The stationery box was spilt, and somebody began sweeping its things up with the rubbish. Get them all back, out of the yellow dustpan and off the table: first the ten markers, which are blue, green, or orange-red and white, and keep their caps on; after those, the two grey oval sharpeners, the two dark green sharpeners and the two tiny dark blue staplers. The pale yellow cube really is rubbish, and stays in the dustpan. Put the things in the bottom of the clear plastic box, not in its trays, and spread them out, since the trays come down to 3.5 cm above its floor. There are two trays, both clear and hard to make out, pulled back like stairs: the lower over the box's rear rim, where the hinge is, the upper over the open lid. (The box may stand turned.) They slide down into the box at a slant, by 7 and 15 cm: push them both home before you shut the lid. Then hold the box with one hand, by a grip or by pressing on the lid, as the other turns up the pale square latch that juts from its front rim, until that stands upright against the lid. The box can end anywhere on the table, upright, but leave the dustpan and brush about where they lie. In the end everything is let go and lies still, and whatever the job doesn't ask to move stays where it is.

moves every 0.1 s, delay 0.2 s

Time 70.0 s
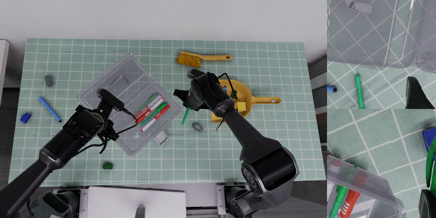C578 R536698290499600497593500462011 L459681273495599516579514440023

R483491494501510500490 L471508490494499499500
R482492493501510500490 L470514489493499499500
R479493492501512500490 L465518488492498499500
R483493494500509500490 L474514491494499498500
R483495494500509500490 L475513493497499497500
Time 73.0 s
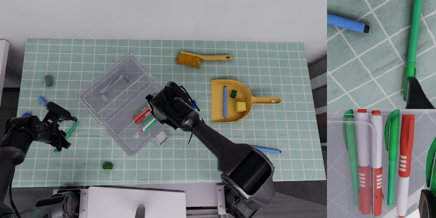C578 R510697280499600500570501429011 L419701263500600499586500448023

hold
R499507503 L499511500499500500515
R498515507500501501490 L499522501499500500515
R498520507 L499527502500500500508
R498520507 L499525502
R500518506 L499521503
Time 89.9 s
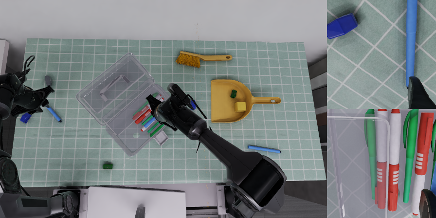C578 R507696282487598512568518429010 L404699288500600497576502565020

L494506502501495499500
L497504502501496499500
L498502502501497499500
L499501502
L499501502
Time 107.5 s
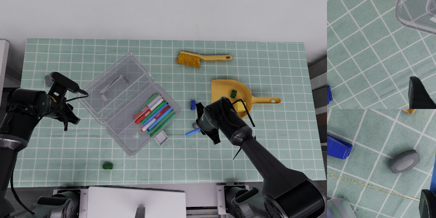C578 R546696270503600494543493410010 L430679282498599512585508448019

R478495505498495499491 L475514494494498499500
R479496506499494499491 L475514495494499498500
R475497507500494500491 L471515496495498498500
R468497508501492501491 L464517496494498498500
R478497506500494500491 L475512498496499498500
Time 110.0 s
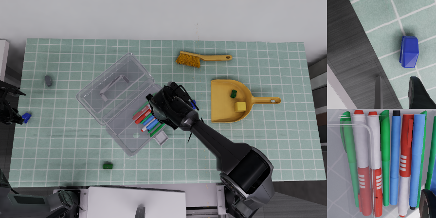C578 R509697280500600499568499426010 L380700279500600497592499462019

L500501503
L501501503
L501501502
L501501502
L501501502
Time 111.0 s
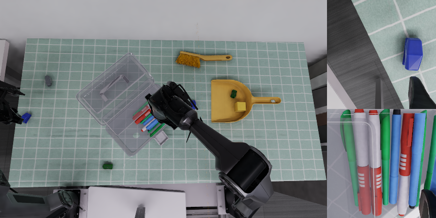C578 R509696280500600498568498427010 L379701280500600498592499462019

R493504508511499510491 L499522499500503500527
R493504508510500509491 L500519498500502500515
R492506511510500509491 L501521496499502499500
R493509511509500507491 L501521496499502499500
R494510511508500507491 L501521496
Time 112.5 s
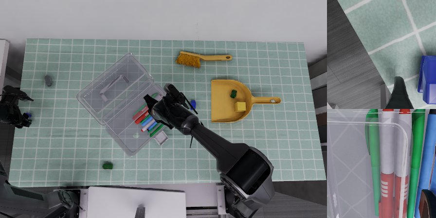C578 R505705284488599511568516429010 L378716280500600499590500457046

R503503504 L503503496
R503503504 L503503495
R503503504 L503503495
R503503504 L503503495
R503502503 L502502496
R502501502 L501501498
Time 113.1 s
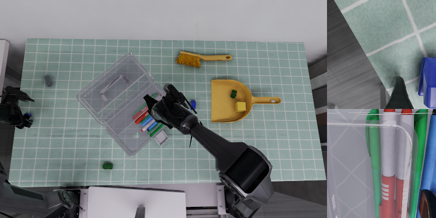C578 R505707285487599511568517429010 L379717280501600498590499457046

hold
hold
hold
hold
R500500500500500500514 L500500500500500500460
R500500500500500500509 L500500500500500501460
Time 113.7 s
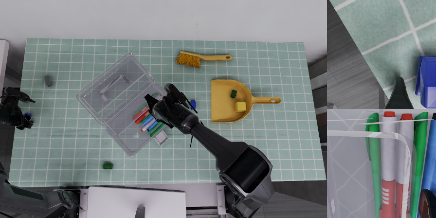C578 R505707285487598512568517429010 L379717279501600498590498457046

R500500500500500500505 L500500500500500501469
L500500500500500500484
L500500500500500500484
L500500500500500500484
hold
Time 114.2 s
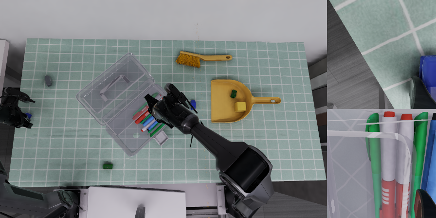C578 R505707285487598512568517429019 L379717279501600498590498457017

R501492497 L501486500
R502485495 L502473500
R504481493 L513466498501496502490
R505478493 L524463495501492503490
R506480492 L530467494501490504490
R511481493499499498500 L536476490500489504490
R517481495499499497500 L538482489500488505490
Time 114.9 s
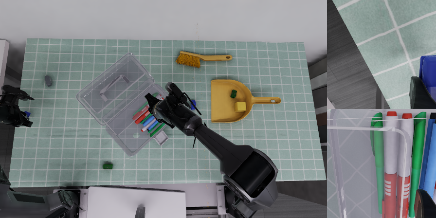C578 R506701285486598513568519429019 L385707279498600500593502464017

R521481497500498497500 L540485488500487505490
R517486498 L528489492500490504490
R520490500500499497500 L528489493502490504490
R524493503500498496500 L532488492503489505490
R529494505500498496500 L538487491503487506490
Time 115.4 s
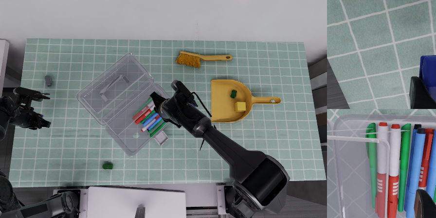C578 R512696285488598514569519430019 L400703275493600499597506477017

R523495503499498497500 L528489494503489505490
R523496503499498497500 L527489494504489504490
R524496503500498497500 L531488492506488504490
R528497504500498496500 L537487490508487505490
R521496503500498497500 L526489492506490504490
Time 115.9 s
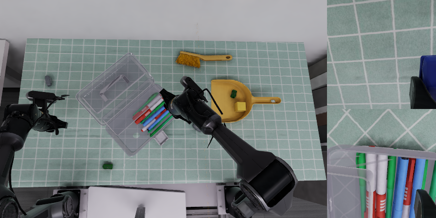C578 R521695288491599514572516432019 L414699272487599503599513493017

R521497504500498497500 L526489493506489503490
R523497504500498497500 L530488492507489503490
R528497505500498496500 L537487490508487503490
R522497503500498497500 L526489492506489502490
R521497504500498497500 L526488493506489501490
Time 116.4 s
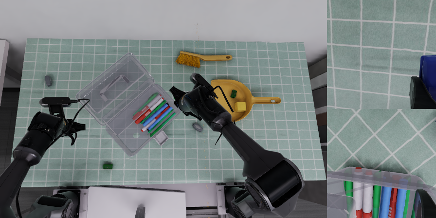C578 R531695291495599515574514434019 L429696269483598510598516508017

R523498504500497497500 L530487492507488501490
R527498506501497497500 L537486491508487501490
R521498504501498498500 L527487494507489500490
R521498504500498497500 L527486496508489499490
R522498506501498497500 L532485496508489498490
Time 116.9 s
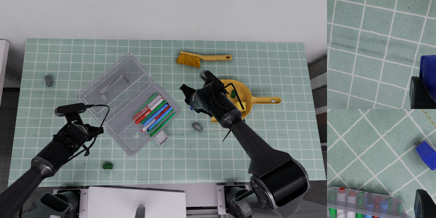C578 R540696293498599514576511436019 L442694265481597514596516522017

R526498508501498497500 L538483495509487498490
R520498505501498498500 L528487497506489499490
R520498506501498498500 L528489496505489499490
R522498508502497498500 L532490495505488498490
R527498510502497497500 L538489494505487497490
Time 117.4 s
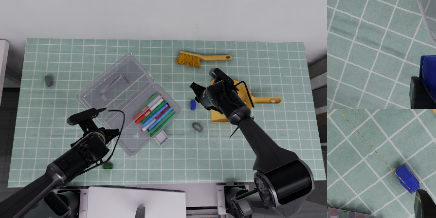C578 R550697296502599514578507438019 L457690262482596520592510537017

R519498507502498498500 L526491497504490498490
R519498507501498498500 L526496496504490499490
R522499508501498497500 L531501494503489498490
R526500510501497497500 L536503493504488498490
R528501511501497497500 L537508494503487498490
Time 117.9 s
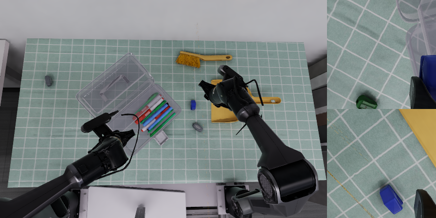C578 R558697299504599515580506440019 L469689260483596522587504549017

R528501511501497497500 L536513494502487499490
R527501512502497496500 L536517494501487500490
R518500510502498497500 L525511496501491500490
R520499511502498497500 L515505497498494501490
R523499512502498497500 L507500498496497501490
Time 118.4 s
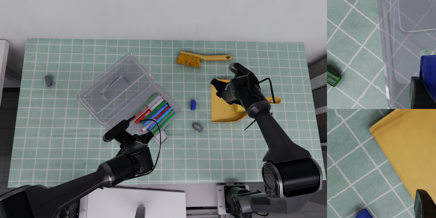C578 R570698302508598516582502443019 L484695257481596521578502562017

R525499513502497497500 L505498499495498502490
R517498512502498498500 L501498499496498502490
R513498511 L500498500496499502490
R512498510502498499500 L500498500497500501490
R512498510 L500498500
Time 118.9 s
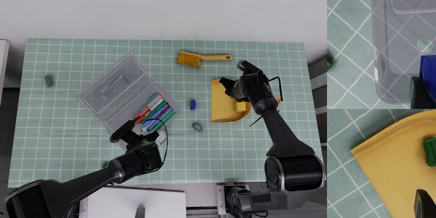C578 R579699304511598516584500445019 L487696256480597516576505565017

R511497509502499499500 L500498500
R509497509 L500498501498499501490
R508497509502499499500 L500498501
R508497509 L500498500498500500490
R508497509
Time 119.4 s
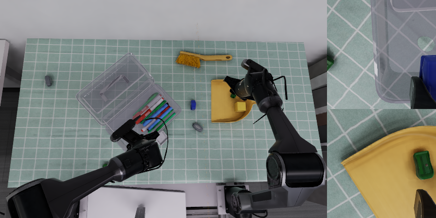C578 R584699306512598516585499447019 L488696256480597514576506565017

R506497508502499499500
R503497507
R500497506
R500496506
R500496506
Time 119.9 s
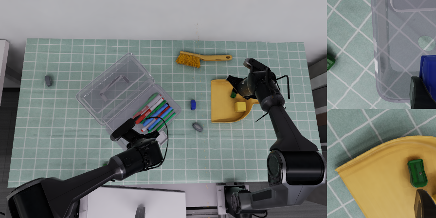C578 R586699307513598517585498448019 L487696256480597513576507565017

R500497504
R500499502
hold
hold
hold
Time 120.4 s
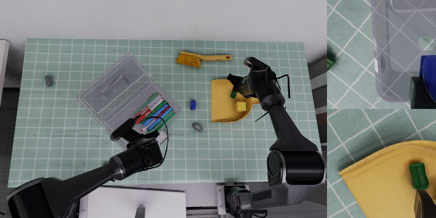C578 R586699308513598518585499448019 L487696256480597513576507565017

R500503500495495498517 L498505502499499502490
R500505500491489495517 L496511504498499504490
R499509498487485494509 L491520506497498508490
R498512494484483494500 L487527507496498510490
R497517493484483495500 L484529507496498511490
R497518493486485496500 L484526507496498510490
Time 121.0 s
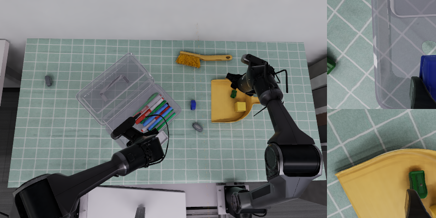C578 R587701310516598512591490460036 L485701257474596509574514566017

R497518494489488497500 L486522506497499509490
R498511494492493498500 L490514505499500506490
R498510495495497499500 L492511505500501505490
R497510495497499499500 L493510505500501504490
R497511495 L493511505500501504490
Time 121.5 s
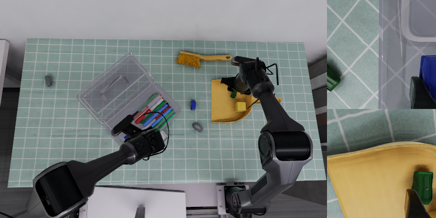C578 R587707310518598503596483476036 L481709259464593503570524567017

R497511495 L493510505500501503490
R497512495 L494510505
R497513494 L494510505501501502490
R497513494 L494511504501501503490
R497511494 L493510503500501503490
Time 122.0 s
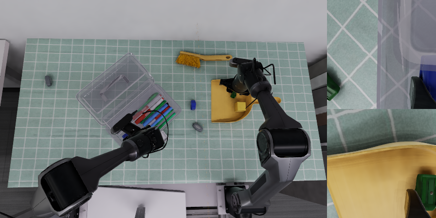C578 R587710310519598502596482477036 L479712260462592502569527568017

R497508495 L494508502
R497506495 L496505501
R497504494 L497504501
R497503494 L497504501
R497503494 L497504500
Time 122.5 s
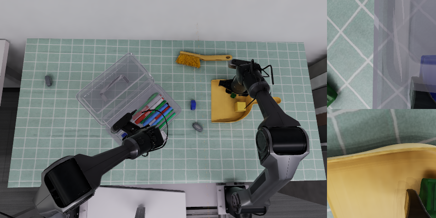C578 R587712310519598502596482478036 L478713261460592502568528568016

R497503494 L497503500
R497502496 L498502500
R498501497
hold
hold
hold
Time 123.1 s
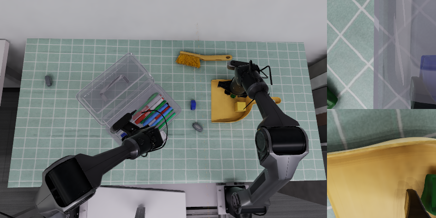C578 R586713308519598500596482477036 L477714261459591502569529567016

hold
hold
R500499501500499500464 L500500500500500500514
R500499501500499500464 L500500500500500500511
R500499500500499500479 L500500500500500500507
R500500500500500500482
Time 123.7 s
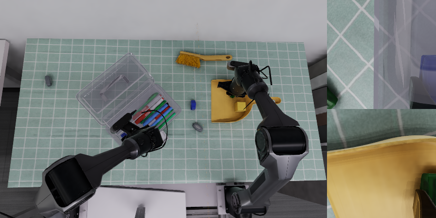C578 R586713308519598500596482477019 L477714261459591502569529567026

R500500500500500500482
R500500500500500500482
R500490500 L506490497501501498500
R499481500 L512480494502501495500
R494471497500498502490 L520465491504502490500
R489463495499497503490 L526454488505502485500
R476468490499494505490 L523455489507502485500
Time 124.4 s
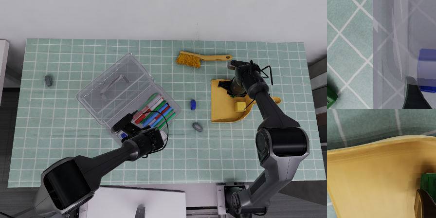C578 R586711308519598501596482477019 L479712260462592505571526566026

R466476485498491507490 L519460491507501487500
R468486486498492506490 L512471494506500492500
R467492482497491506490 L502478499506499496500
R464494479497491507490 L495481504507499498500
R470495482497492506490 L493484505506500499500
